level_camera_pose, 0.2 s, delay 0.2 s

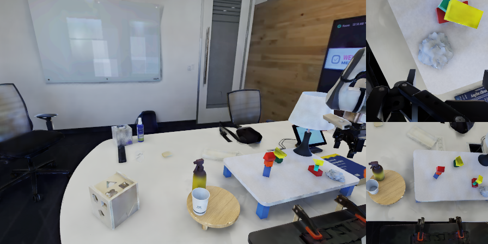R 769 426 799, -1 100 1, 9 -1 100, 88. Camera 662, 1 34 94, 100 -3 0
R692606450499600501509499600088

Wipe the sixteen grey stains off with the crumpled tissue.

R692606449500600500509500600088
